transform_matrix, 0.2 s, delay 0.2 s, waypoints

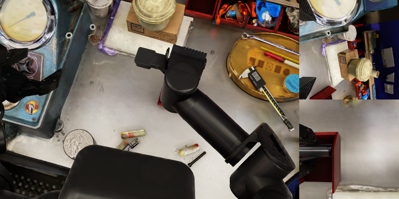R 442 -19 72, -1 1 -100, 100 -4 -1, 25. L 371 319 271, 77 -26 -58, -30 -95 4, 103. Camera 71 -36 1156, 29 8 -95, 27 -96 0
right matrix: 0.044 0.999 -0.008 0.442 0.999 -0.044 0.008 -0.019 0.007 -0.009 -1.000 0.072; gripper: 0.025
left matrix: 0.570 -0.295 0.767 0.371 -0.139 -0.954 -0.265 0.319 0.810 0.044 -0.585 0.271; gripper: 0.103

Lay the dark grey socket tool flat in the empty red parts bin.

right matrix: 0.044 0.999 -0.004 0.443 0.999 -0.044 0.001 -0.021 0.001 -0.004 -1.000 0.063; gripper: 0.014
